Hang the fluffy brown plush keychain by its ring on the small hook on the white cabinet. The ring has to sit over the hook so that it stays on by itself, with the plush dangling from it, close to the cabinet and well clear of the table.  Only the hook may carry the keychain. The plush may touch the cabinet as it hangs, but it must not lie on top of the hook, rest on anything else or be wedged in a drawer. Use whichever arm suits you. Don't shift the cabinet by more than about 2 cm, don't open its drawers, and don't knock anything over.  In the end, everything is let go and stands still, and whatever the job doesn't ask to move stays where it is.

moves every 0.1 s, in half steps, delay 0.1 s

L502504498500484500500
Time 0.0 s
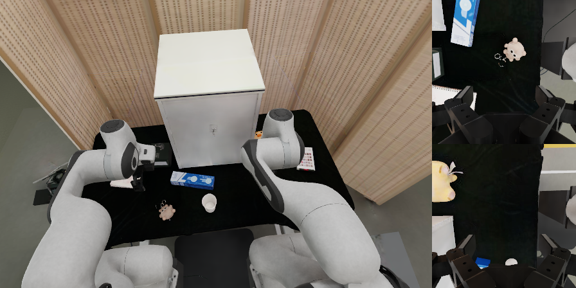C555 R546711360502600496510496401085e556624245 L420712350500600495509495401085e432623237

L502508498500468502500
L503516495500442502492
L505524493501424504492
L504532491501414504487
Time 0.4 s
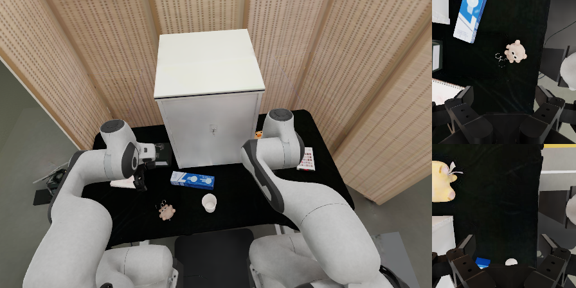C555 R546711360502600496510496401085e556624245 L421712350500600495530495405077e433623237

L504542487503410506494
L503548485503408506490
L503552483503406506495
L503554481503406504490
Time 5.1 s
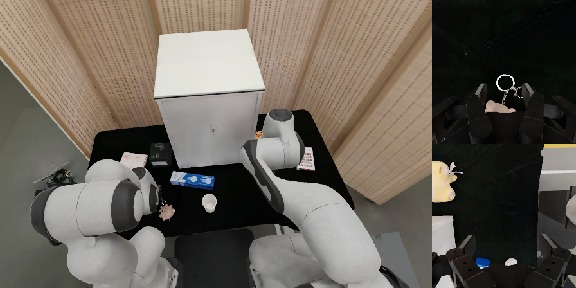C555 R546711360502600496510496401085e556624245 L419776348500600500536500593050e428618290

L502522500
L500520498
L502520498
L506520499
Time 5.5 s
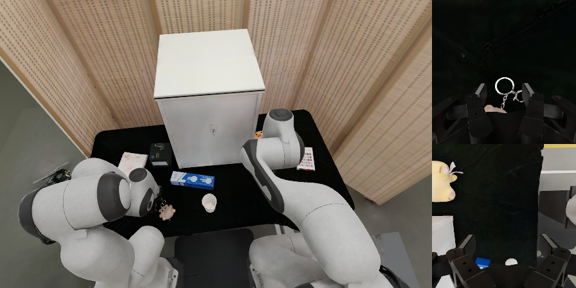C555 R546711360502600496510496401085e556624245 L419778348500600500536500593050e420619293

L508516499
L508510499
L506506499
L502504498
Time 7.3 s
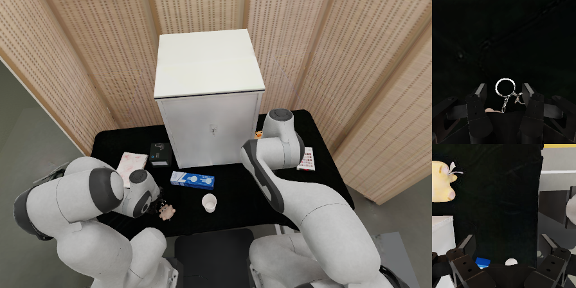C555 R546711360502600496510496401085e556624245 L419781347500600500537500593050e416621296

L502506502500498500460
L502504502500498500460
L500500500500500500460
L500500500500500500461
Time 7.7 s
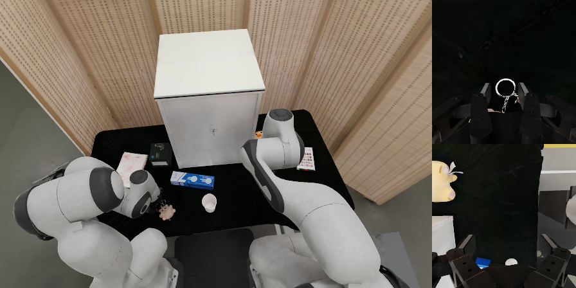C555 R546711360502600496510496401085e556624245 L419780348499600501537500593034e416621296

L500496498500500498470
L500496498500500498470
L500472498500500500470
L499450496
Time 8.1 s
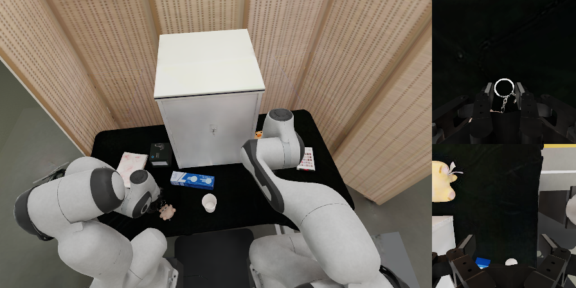C555 R546711360502600496510496401085e556624245 L420780348500600501536499593030e418620295

L497404492e699472363
L489360482499504506490e741480294
L488318478500504510490e768498239
L501282484504506509490e773522201
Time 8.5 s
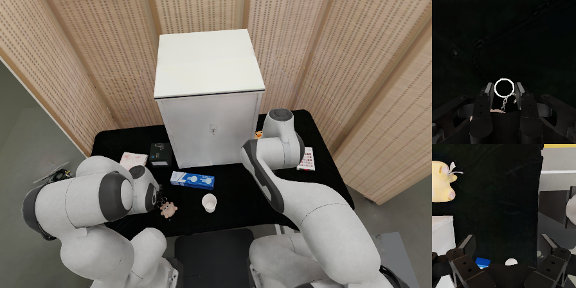C555 R546711360502600496510496401085e556624245 L419775349503600497535502594030e429619286

L527256501510508508490e751550189
L541254513514508510490e708574211
L552280519523518514490
L556324518528528517490
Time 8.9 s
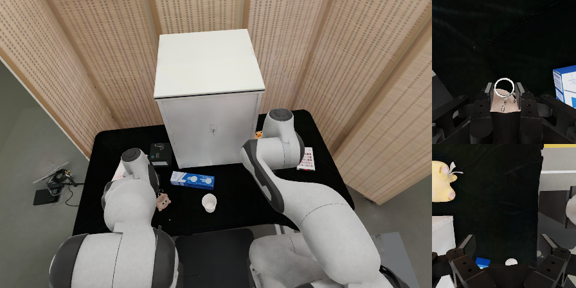C555 R546711360502600496510496401085e556624245 L423743352499600499538502592030e454622257

L564370519529536517490
L569398520528540517490
L573416523528544517490
L576422525526544518490
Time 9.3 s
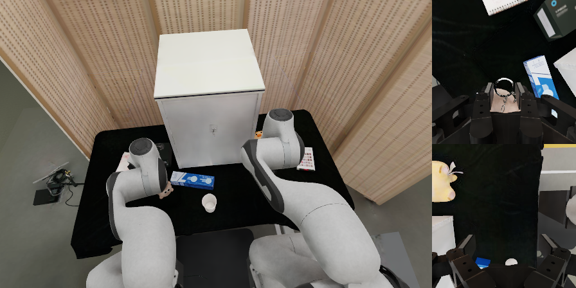C555 R546711360502600496510496401085e556624245 L433724358490598515554493584030e461631235

L576428529528546519490
L577432535529546523490
L578436539531546525490e519550446
L580440538529544525490e520546456
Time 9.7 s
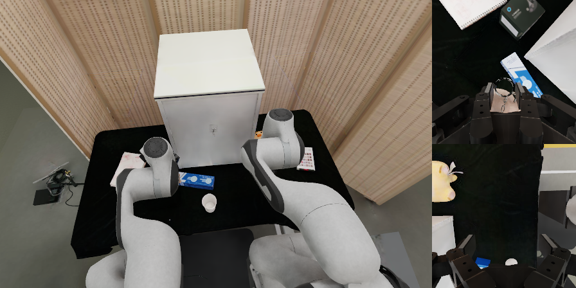C555 R546711360502600496510496401085e556624245 L446713364487594531572487569030e460636228

L583444542529544525490
L585446544531544525490
L591450545531544523490
L594454546529544523490
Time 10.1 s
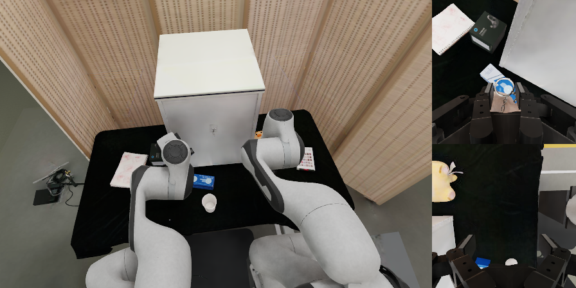C555 R546711360502600496510496401085e556624245 L459704373485586548586487550030e461638225

L598458549529544523490
L601462553527544524490
L608470560525544524490
L612476567525544524490
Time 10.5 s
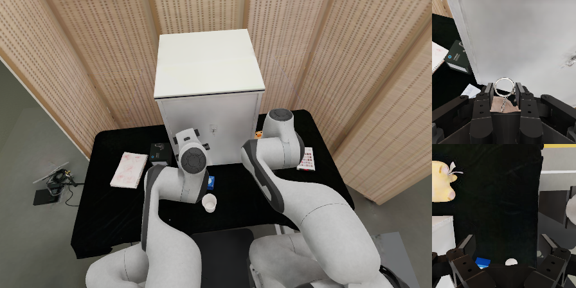C555 R546711360502600496510496401085e556624245 L472696379488577563594490531030e462638225

L597486566520538523490
L583494564516532520490
L554504551507520515490
L536508540502512512490
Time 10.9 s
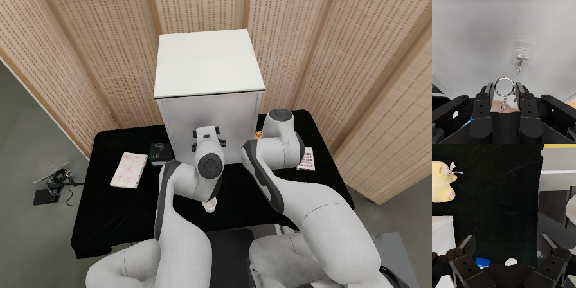C555 R546711360502600496510496401085e556624245 L489692388495567574599496511030e465635231

L517510527499506508490
L505510517499504508490
L499512508499502508490
L495514505499502508490
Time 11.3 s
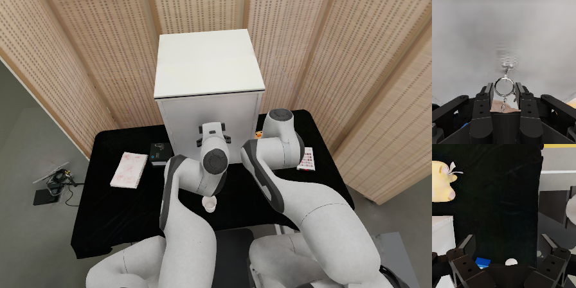C555 R546711360502600496510496401085e556624245 L492691391495567574599496510030e466634235

L495514505499502508490
L493514505499502508490
L493512505499502506490
L494508503
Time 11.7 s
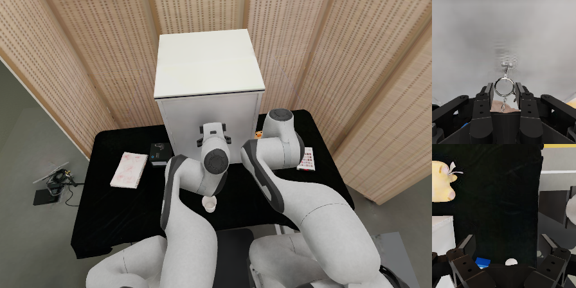C555 R546711360502600496510496401085e556624245 L492693391494567574600499509030e467634236

L496502501
hold
hold
hold
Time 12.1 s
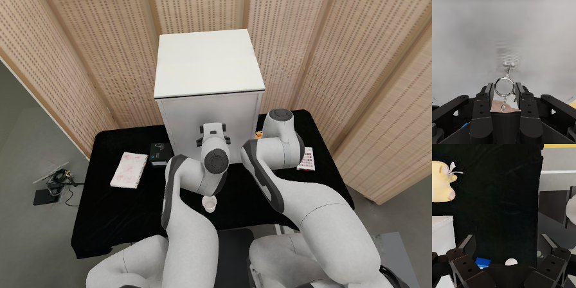C555 R546711360502600496510496401085e556624245 L491693391494567574600500508030e468634236

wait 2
L503498504
L504498509
L504498511
L505498515
L507502519
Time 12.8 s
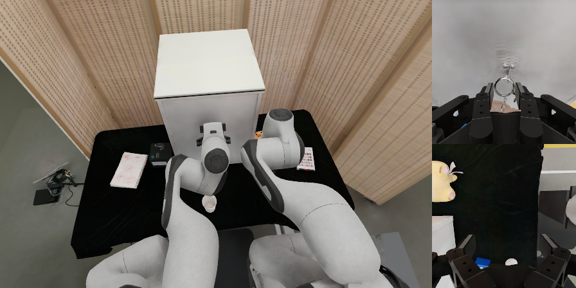C555 R546711360502600496510496401085e556624245 L491693392494567574600500509030e468634237

L508502521
L506504521
L505504517
L504504513
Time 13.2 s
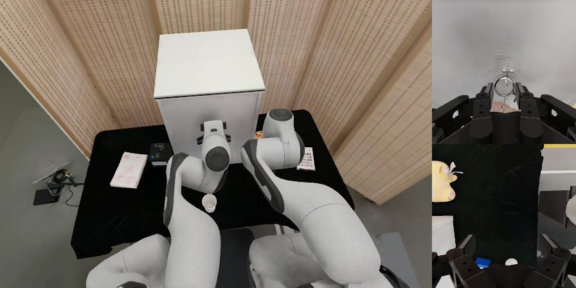C555 R546711360502600496510496401085e556624245 L492692394493567574600500509030e469634238

L506506509
L505506507
L505504505
L503502506
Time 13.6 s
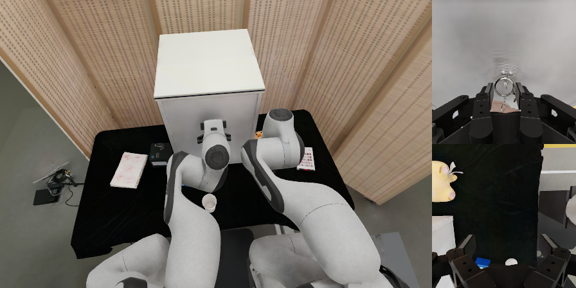C555 R546711360502600496510496401085e556624245 L492693395494567574600499509030e469634240

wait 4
L498502502
L499506504
L499510506
L499514508
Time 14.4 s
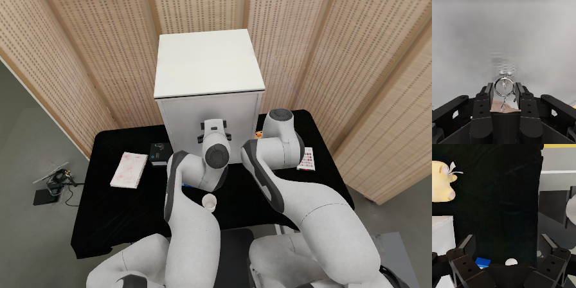C555 R546711360502600496510496401085e556624245 L492693395494567574600499508030e469633240

L497518509
L497522509
L497524509
L497526507
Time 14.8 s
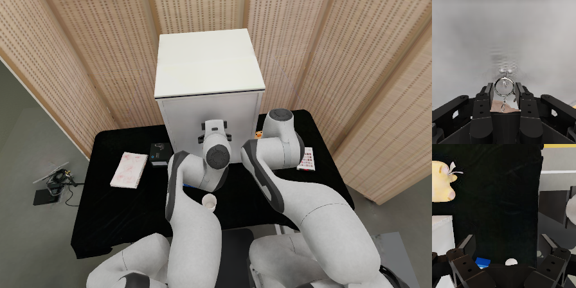C555 R546711360502600496510496401085e556624245 L493695396494567574600500508030e470633241

L496524503
L494524501
L492522499
L489516498
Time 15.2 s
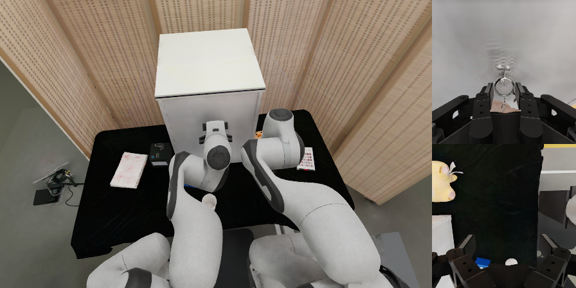C555 R546711360502600496510496401085e556624245 L494697396495567574600500507030e470633243

L487510498
L486508499
L485506497
L485506497
L485506497
L487506496
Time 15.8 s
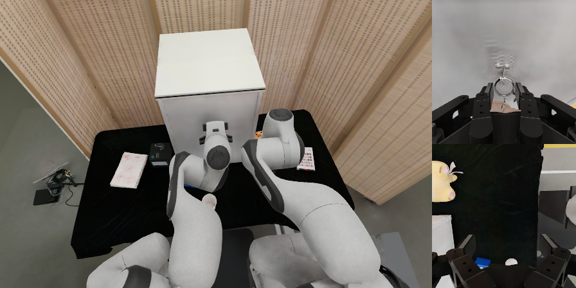C555 R546711360502600496510496401085e556624245 L494698397495568574600499507030e470632244

L487504498
L489502498
L489502498
L491502497
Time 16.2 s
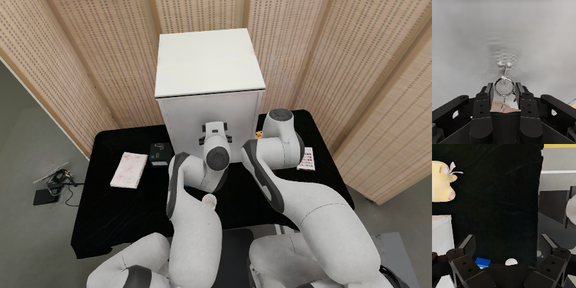C555 R546711360502600496510496401085e556624245 L493698396495567574600499508030e470632244

L491502497
L491502497
L491502497
L491502497
L493500497
L493500497
L493500497
L494500499
L494500499
L496498499
L496498499
L496498499
L496498499
L496498499
L496498499
L496498499500498502516
L496498499500498502516
L496498499500498502516
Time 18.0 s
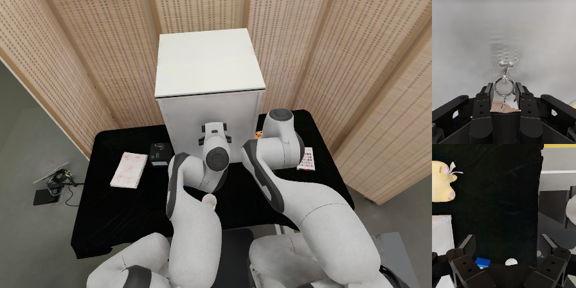C555 R546711360502600496510496401085e556624245 L493699396495567574600499508036e470632244

L498498498500500502511
L511496496
L520494496
L520494496
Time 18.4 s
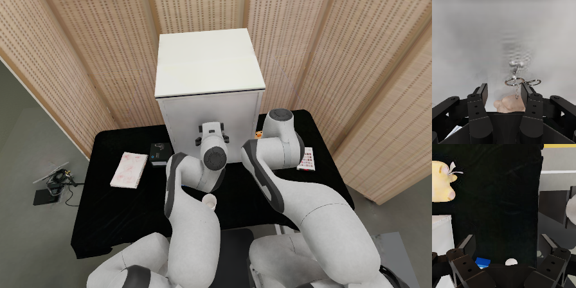C555 R546711360502600496510496401085e556624245 L490699397493567574600500510047e470632244

L520494496
L518496497
L514498498
L508500501
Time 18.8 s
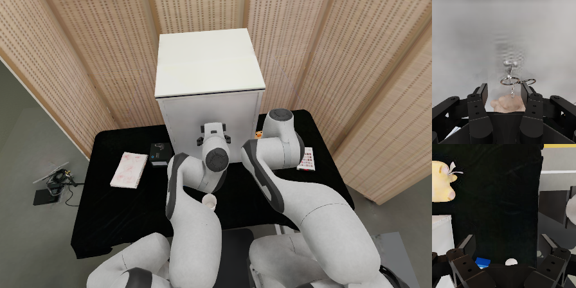C555 R546711360502600496510496401085e556624245 L492698396494567574600500508047e470633243

L504496489498498498513
L502494479498498498513
L504482453500498498512
L503470428
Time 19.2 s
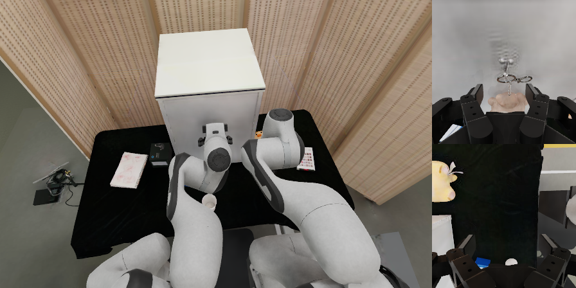C555 R546711360502600496510496401085e556624245 L493698394493568573600501508060e469634239

L501462404
L494462389
L488468401504496497500
L481476418506496497500
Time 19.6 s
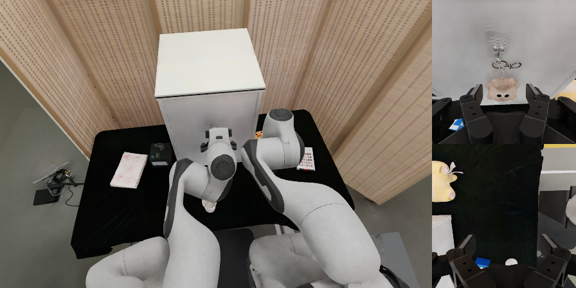C555 R546711360502600496510496401085e556624245 L497692381494569573600501507060e465638228

L479488451504496497500
L477498476
L479506494
L482510499
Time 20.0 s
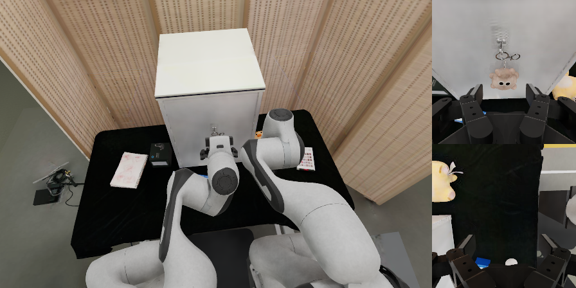C555 R546711360502600496510496401085e556624245 L496690375493566574600502508060e462644219

L484510501
L486510501
L490508500
L496506499
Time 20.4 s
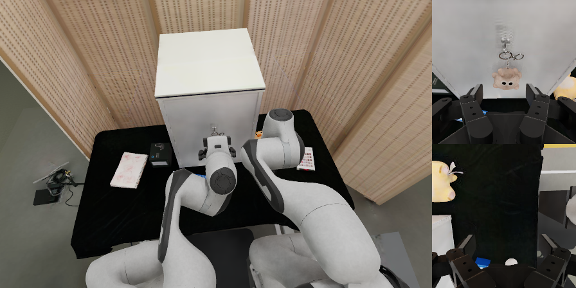C555 R546711360502600496510496401085e556624245 L494690375493567574600500510060e462644219

L502504500
L504502499
L506500499
L504500501
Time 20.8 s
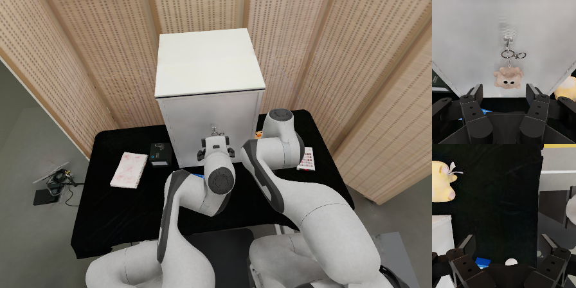C555 R546711360502600496510496401085e556624245 L494691375493568573600500510060e462644219

hold
hold
hold
hold
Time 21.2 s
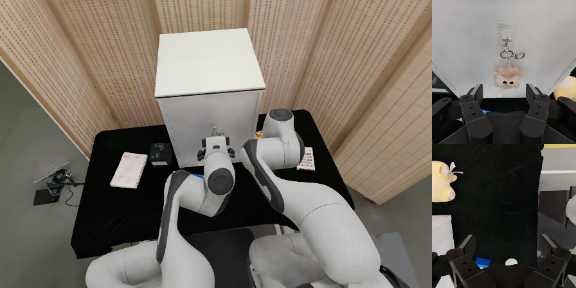C555 R546711360502600496510496401085e556624245 L494691375493567574600500509060e462644219

hold
hold
hold
hold
hold
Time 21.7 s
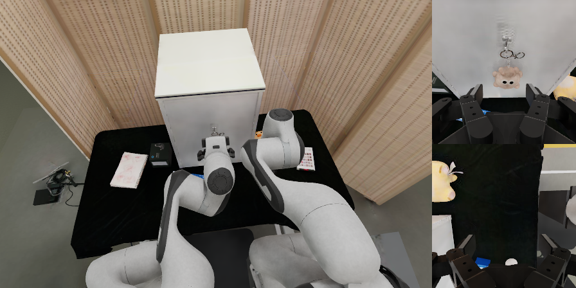C555 R546711360502600496510496401085e556624245 L494691375494567574600500509060e461643219

hold
hold
hold
hold
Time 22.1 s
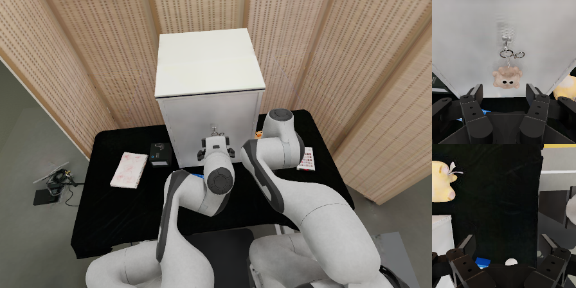C555 R546711360502600496510496401085e556624245 L494691375494568574600500509060e461643219

hold
hold
hold
